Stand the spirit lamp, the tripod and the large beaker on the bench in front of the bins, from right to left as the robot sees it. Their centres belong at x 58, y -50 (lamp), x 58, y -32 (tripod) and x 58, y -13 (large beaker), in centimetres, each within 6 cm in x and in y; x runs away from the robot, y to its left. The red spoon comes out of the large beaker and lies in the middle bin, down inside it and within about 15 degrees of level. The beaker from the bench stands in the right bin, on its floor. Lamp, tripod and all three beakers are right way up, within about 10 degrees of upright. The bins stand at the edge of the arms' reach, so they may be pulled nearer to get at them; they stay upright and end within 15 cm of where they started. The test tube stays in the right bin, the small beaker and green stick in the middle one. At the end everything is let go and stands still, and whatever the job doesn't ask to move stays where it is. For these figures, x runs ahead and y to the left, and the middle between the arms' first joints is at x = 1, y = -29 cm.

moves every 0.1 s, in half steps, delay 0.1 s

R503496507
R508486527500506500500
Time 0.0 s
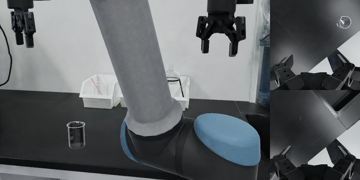C515 R559532459500600499560500420085 L415529486501600503562502421085

R515474559500512500500
R518464593500518500500
R522462625500522500500
R519464655500526500500
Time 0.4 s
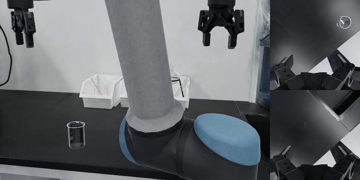C515 R561527471500600500554500416085 L415529486501600503562502421085

R514474678500528500500
R504488700500532500500
R491510716500534500500
R474530721500534500500
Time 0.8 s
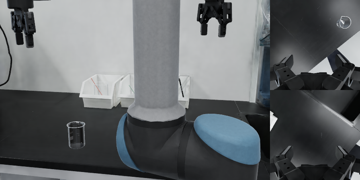C515 R564523499500600500540500409085 L415529486501600503562502421085

R457552719500534500500
R442568708499532502500
R429584692499532502500
R423590669499528502500
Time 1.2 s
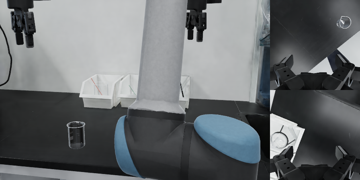C515 R556532543500600500517500401085 L415529486501600503562502421085

R422592643498526499500
R428584613498522499500
R441570581500516500500
R462546547499510502500
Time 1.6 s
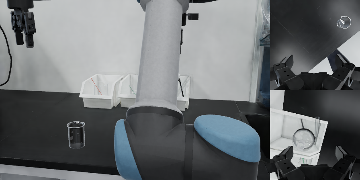C515 R543547568500600500502500400085 L415529486501600503562502421085

R482522519
R495508504
R498506499
R498506499
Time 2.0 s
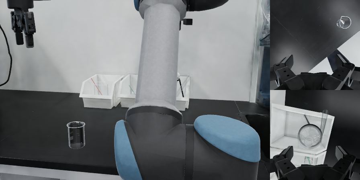C515 R539551573500600500499500400085 L415529486501600503562502421085

R498504499
R500502497
hold
hold
hold
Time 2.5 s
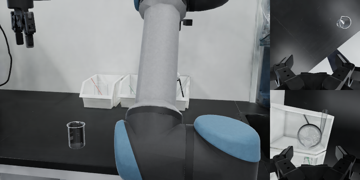C515 R539551572500600499499499400085 L415529486501600503562502421085

hold
R501518508
R508550523
R509564529
R506542519
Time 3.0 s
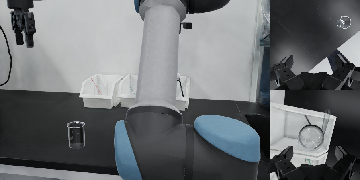C515 R540556575500600499499499400085 L415529486501600503562502421085

R503514507
hold
hold
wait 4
R502500501501500498460
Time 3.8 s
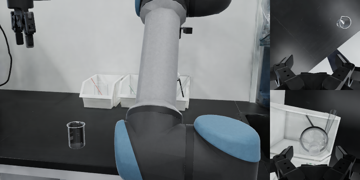C515 R540560576500600499499499400085 L415529486501600503562502421085

R502500501501500498460
R500500500500500500460
R498498499500500500460
R498498499500500500460
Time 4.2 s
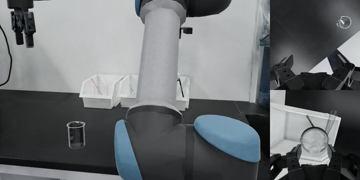C515 R540560576500600500499500400049 L415529486501600503562502421085

R501500498500500500460
R500498500500500500467
R500498500500500500477
R500498500500500500477
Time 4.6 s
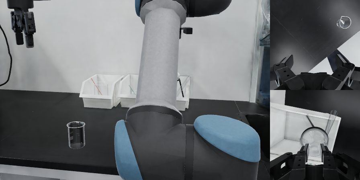C515 R541560576500600500499500400023 L415529486501600503562502421085

R498500499500500500477
R498478499
R501456498
R503434482
R505428465
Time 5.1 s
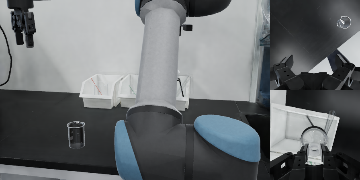C515 R540557576500600499499499400023 L415529486501600503562502421085

R510428441
R513432429
R511450435
R509462452
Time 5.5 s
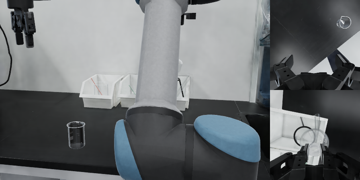C515 R542545567500600499499499400023 L415529486501600503562502421085

R506482477
R504490491
hold
hold
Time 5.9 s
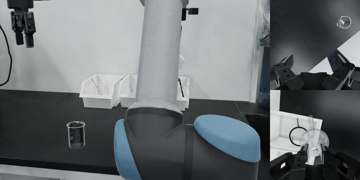C515 R543540561500600500499500400023 L415529486501600503562502421085

hold
R503504495
R508522489500502500490
R513546475500506500490
R519572459500510500490
R523590443500512500490
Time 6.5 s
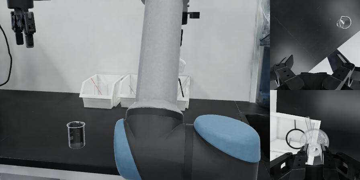C515 R544544560500600499497499400023 L415529486501600503562502421085

R524602427500514500490
R521610410500516500490
R515612398502516501490
R511608393502514501490
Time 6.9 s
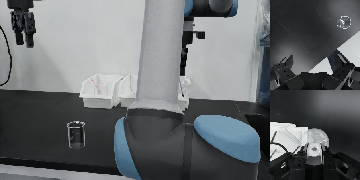C515 R548565545500600499488499401023 L415529486501600503562502421085

R506596394501514498490
R503582402501512498490
R500562420500510500490
R501538450
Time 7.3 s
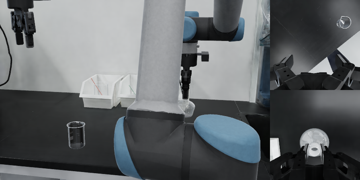C515 R549580528500600500480500402023 L415529486501600503562502421085

R500514478
R501502496
hold
hold
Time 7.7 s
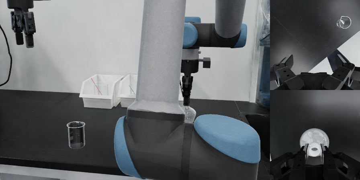C515 R549585521500600499478499402023 L415529486501600503562502421085

hold
R500500500501500498515
R500500500500500500515
R500500500500500500515
R498500499500500500510
